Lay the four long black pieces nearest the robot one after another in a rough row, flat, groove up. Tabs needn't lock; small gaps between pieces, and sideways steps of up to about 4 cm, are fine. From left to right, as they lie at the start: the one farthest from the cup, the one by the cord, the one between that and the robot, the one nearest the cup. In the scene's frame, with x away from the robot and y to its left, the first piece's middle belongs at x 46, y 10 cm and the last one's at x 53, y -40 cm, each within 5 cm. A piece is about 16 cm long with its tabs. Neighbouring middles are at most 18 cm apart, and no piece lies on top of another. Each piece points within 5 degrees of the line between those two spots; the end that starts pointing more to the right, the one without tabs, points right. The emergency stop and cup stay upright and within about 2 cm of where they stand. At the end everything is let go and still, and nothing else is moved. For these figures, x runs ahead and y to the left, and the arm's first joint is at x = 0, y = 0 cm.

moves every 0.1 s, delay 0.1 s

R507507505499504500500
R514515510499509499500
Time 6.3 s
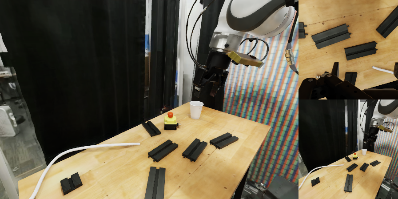C520 R546545378478597505415484450088e627467276

R520521515498513499500
R523525519499516499500
R524526521499517499500
R525526521499517498500
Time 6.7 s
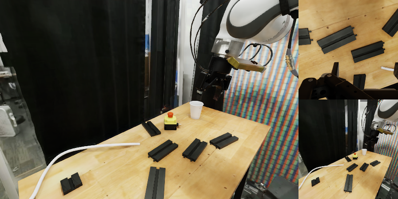C520 R551550381479598505410483460088e626467276

R525526521499517498500
R525526521499518498500
R525526521499518498500
R525526521499518498500
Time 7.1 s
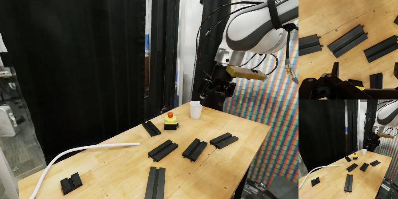C520 R557558386481598506405483475088e623466279

R525526521499518498500
R525526520499519497500
R525527520499519497500
R524527520499519497500
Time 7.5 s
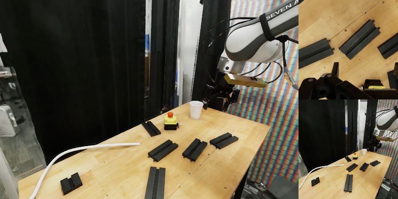C520 R564566391484598506402484493088e621465282

R524528520499520497500
R524528520499520497500
R524528520498520497500
R523528519498521497500
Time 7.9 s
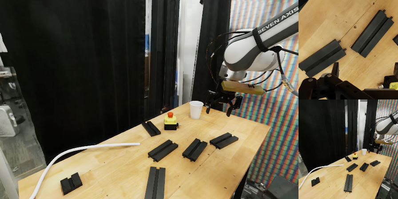C520 R571574396487599507402486511088e618465287

R523529519498521497500
R523529520498521497500
R522529519498522497500
R522530520498522497500
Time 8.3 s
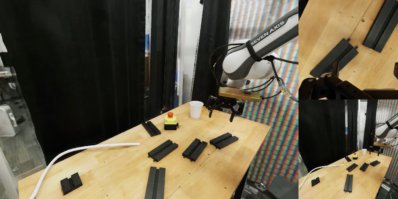C520 R577582400490599506406488532088e615464294

R521529520498523497500
R521529520498523497500
R521529521498524497500
R520529522498525497500
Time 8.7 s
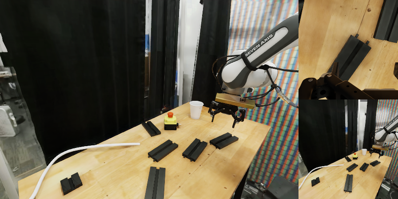C520 R583591403493600505415491552088e613465302

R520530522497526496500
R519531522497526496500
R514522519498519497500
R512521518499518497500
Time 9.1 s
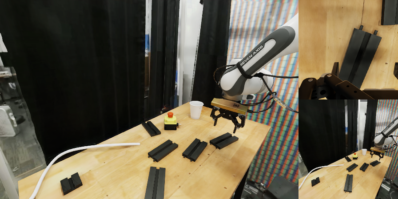C520 R588600407496600502430496571088e611466311

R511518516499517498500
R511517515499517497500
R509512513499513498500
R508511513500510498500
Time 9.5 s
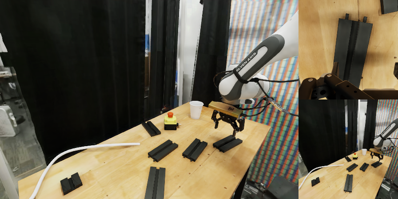C520 R591606409498600501442498581088e610468317

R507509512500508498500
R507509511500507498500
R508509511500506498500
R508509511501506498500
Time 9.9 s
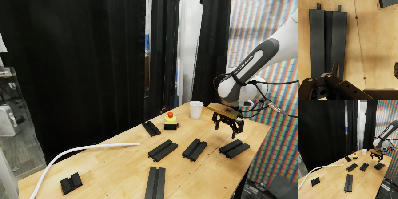C520 R592609410498600499448500585088e609469321

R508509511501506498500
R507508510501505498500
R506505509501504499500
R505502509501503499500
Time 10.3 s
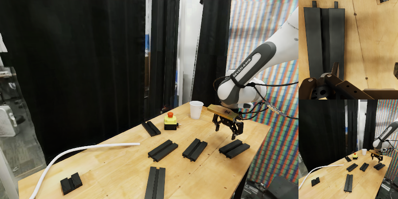C520 R593611411499600499452500587088e609470323

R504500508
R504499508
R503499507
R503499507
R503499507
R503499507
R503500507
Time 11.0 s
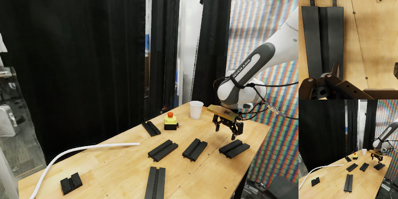C520 R593612411499600499452500588088e609470324

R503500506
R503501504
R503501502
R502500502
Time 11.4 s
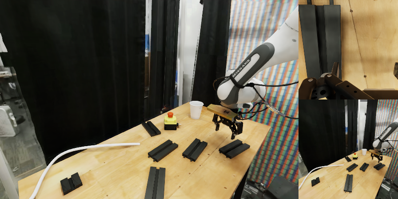C520 R593612412499600500453500589088e609470324

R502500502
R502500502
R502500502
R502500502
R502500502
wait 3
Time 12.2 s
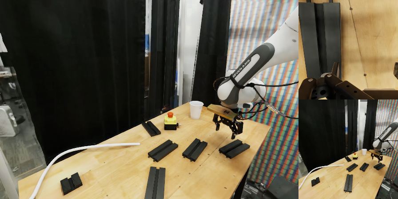C520 R594612413500600500454500589088e609470324

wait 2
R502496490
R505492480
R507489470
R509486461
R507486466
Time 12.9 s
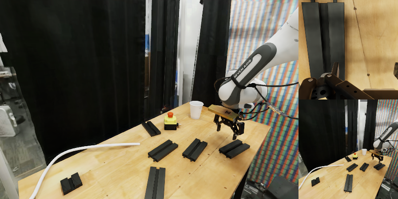C520 R595612410500600500454500589088e609470323

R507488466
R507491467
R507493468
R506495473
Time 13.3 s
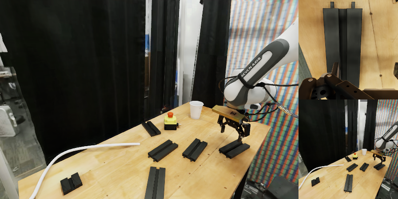C520 R597610403500600499454501589088e611468316

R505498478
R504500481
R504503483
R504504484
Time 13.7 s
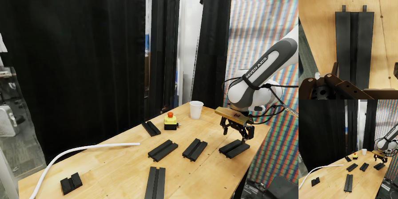C520 R598610399500600499454501589088e612467313

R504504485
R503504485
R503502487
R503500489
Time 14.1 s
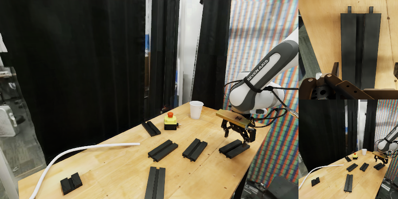C520 R598612397500600500454500589088e612467313

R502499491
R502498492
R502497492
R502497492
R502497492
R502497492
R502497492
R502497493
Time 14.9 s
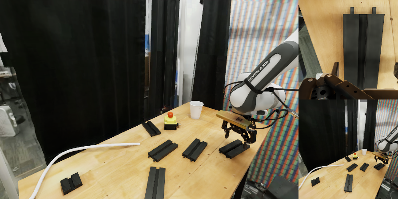C520 R598612396500600500454500589088e612467313

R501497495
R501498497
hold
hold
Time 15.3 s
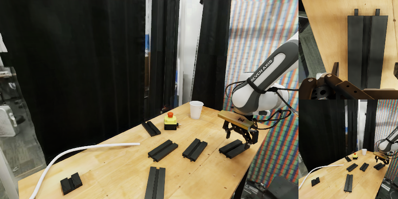C520 R599612394500600500454500589088e612466310

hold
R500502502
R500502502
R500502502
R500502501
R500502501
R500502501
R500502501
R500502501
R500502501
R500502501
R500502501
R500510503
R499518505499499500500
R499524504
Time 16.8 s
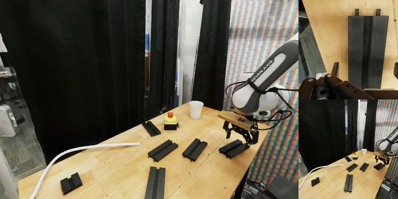C520 R599612394500600501454499589088e612466311

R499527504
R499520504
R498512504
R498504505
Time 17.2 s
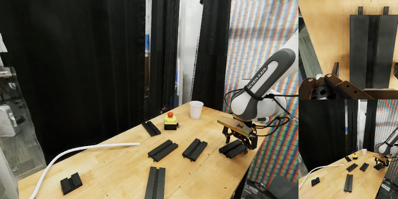C520 R599619393500600500454500589088e611468317

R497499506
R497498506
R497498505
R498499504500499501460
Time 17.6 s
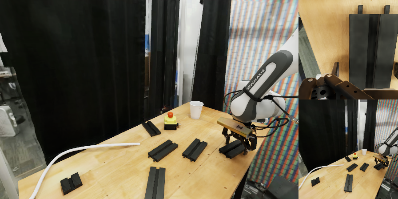C520 R599620394501600500454500589088e610468318

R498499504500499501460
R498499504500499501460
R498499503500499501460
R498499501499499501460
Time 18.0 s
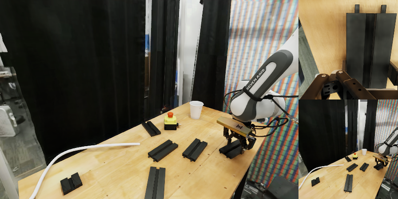C520 R599620395500600501454500589064e610468318

R498500500499499500460
R498500500499499500460
R498500500
R498500500
R498500500
R498500500
R499483502
R499467504
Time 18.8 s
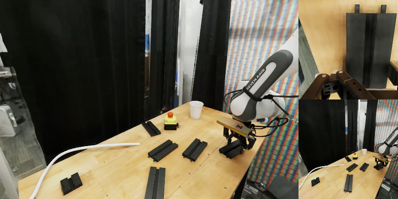C520 R599620395500600501454500589064e611468318

R503461512499498501490
R507459520500497501490
R513468526500497501490
R516478529500497500490
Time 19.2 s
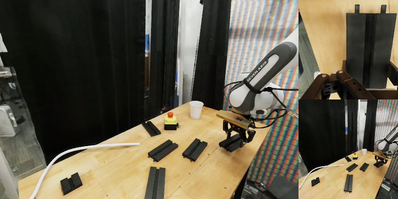C520 R600612399500600500451500587064e612467315

R517487532499497500490
R517493534499496500490
R516498536498496500490
R516500537498496501490
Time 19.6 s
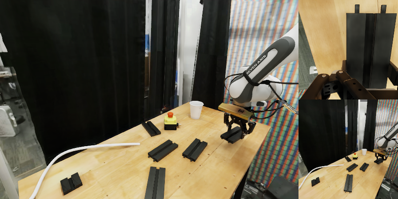C520 R605607408501600501448499585064e612468316

R515501538498497501490
R514501538498497501490
R513500538498497501490
R513499538498497502490
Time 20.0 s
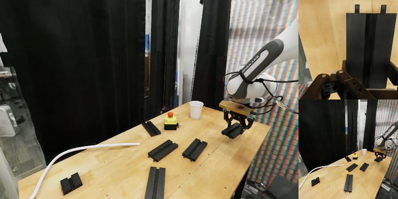C520 R610607418502600501444500583064e612470324

R512499539498497502490
R513499539499497502490
R512499539499497502490
R512499539499497502490
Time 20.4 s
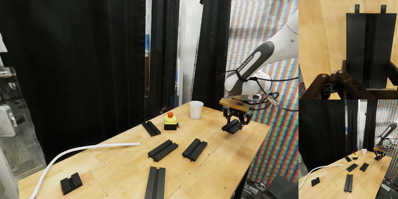C520 R615608428502600501441500581064e612474331

R512498539498497502490
R512498539498497503490
R511498540499497503490
R511498540499497503490
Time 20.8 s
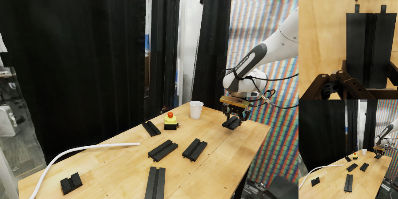C520 R620608439502600501438501578064e612478339

R511499540499497502490
R511500540499497502490
R510503540499498503490
R510505540499499503490
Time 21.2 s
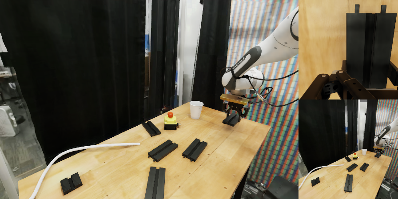C520 R625608449503600501435501576064e613483346

R505504530499499503490
R503509525499500503490
R500511521499500503490
R499512519499500503490
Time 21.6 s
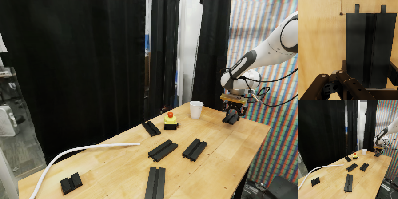C520 R628611457503600501434501575064e614489352

R498508514499500503490
R496507510499501503490
R495506507500501504490
R494505505500501504490
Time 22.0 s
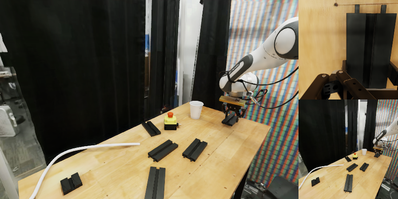C520 R629615460503600500434502575064e614493356

R495505504500501504490
R495505505500501503490
R495505506501501503490
R494505506501500503490
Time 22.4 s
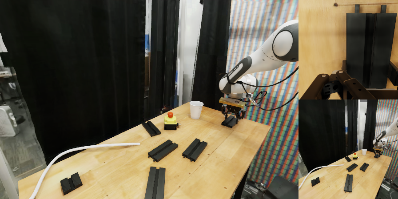C520 R629618459503600499434503575064e614494357

R494502507502500503490
R494501507502501503490
R494501507502501503490
R494501507502501503490
R494501507502501503490
R494501507502501503490
R494501507502501503490
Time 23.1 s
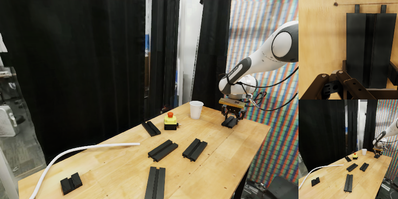C520 R629619459502600498434503575064e614495357

R495501505501501503490
R497500504
R498500502
hold
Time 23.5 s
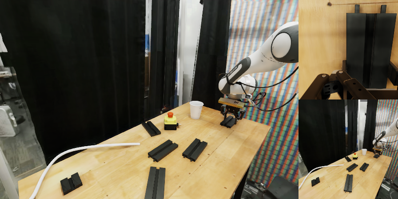C520 R628619461500600500435501576064e615495358

hold
hold
hold
R499500499500499500524
R499499499500499500524
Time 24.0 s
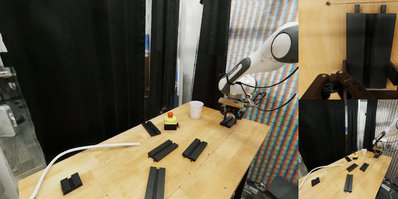C520 R628619461500600500435500576064e615496358

R498484498500500500524
R497467497500500500517
R490462490500500500507
R483460481
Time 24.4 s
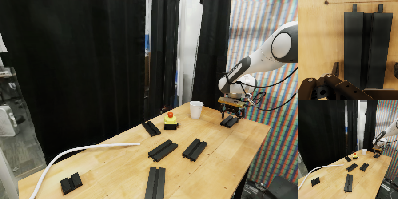C520 R628617462500600501434499575088e615495357

R476468472498499500500
R471477464
R470485459
R470489457498501498500
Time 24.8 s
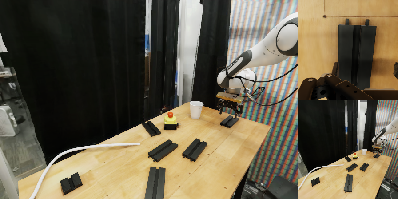C520 R621610460498600501432498573088e613490353

R471491458
R473491460500501498500
R474491461
R475491461
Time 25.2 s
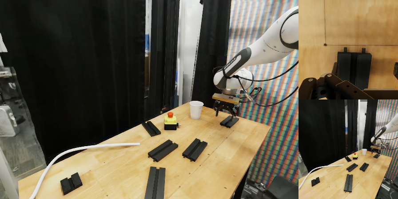C520 R611609452498600499431499572088e610485348

R476491462501501497500
R476492462501501497500
R476492462501501497500
R476492462501501497500
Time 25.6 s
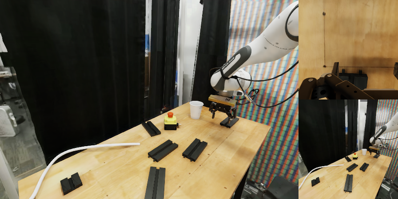C520 R602609444497600499430499572088e608482344

R476492463501501497500
R477492463501501497500
R477492463501501497500
R477492463502501497500
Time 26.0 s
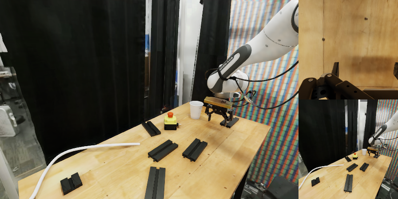C520 R593609437497600498429499571088e606479339

R477492464502501497500
R477493464502501497500
R478493464502501497500
R478493464502501497500
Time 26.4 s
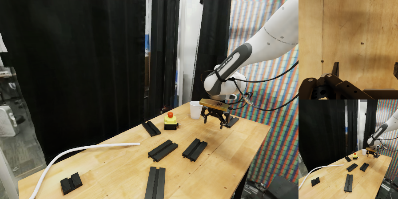C520 R584609430497600498428499570088e604476335

R478493464502501497500
R478493465502501497500
R478493465502501497500
R478493465502500497500
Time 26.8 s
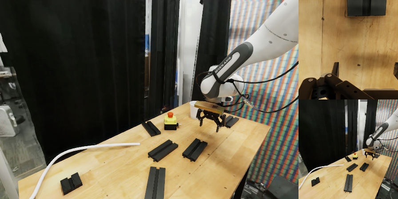C520 R575609422498600498427499569088e602474331

R478493466
R479494466
R479494466
R479494466502501498500
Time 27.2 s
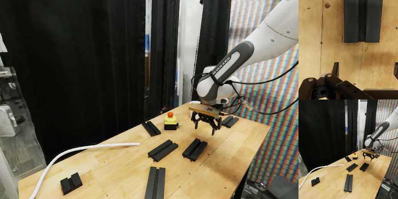C520 R566609415498600498426500568088e601473327

R479495467
R480495467502500498500
R489496475502501498500
R491497477502501498500
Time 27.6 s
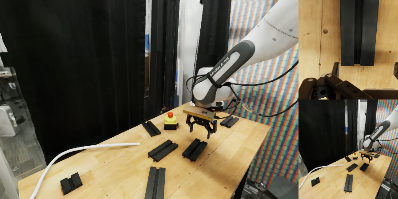C520 R557609407498600498425500566088e599472324

R493498479502501498500
R492498479502501498500
R495498482503502498500
R497500484503502498500
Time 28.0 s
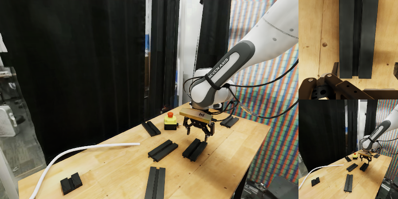C520 R553609403498600498425500566088e599472323

R500501485503502498500
R501502486502502498500
R501502487502502498500
R500503488502502498500
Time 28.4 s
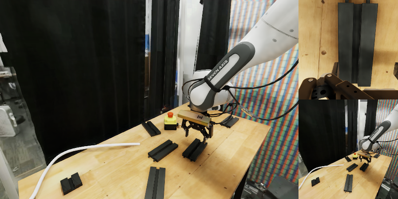C520 R551611401498600498425500566088e598472323

R500504488502501498500
R500504489502501498500
R502503491502502497500
R503502493502502497500
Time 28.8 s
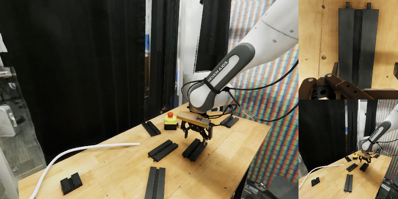C520 R549611399498600498424500565088e597472323

R504501494502502498500
R504501495502502498500
R504501495502502498500
R505501494502502498500
R505501494502502498500
R505500494502502498500
R505500494502502498500
R505500495502502498500
R505500495502502498500
R505500494502502498500
R505500494502502498500
R505500494502502498500
R505500494502502498500
R505500494502502498500
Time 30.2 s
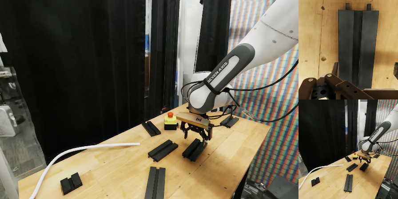C520 R549612399498600498425500566088e597472323

R504500495
R503498496
R503496498
R504495499
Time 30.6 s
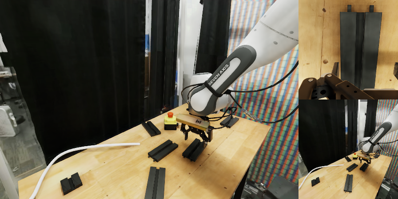C520 R549613398500600499425500566088e597472323

R504495500
R504496500
R504496500
R503496500
R503496500
R504499495
R504501491
R504505491
R503508494
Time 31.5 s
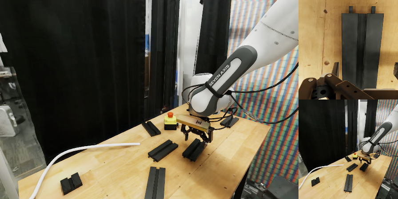C520 R549614397500600499425500567088e597472322

R503512497
R503516500
R502514501
R502511502
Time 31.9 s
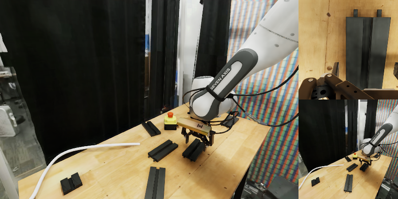C520 R550617395499600500425500567088e597472323

R502506503
R501503503
R501501504
R501501503
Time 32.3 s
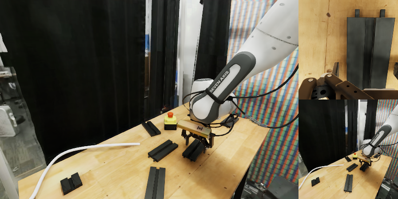C520 R550619395499600500425500567088e596473324

R501501503500500499460
R501501503500500499460
R501501503500500499460
R501501503500500499460
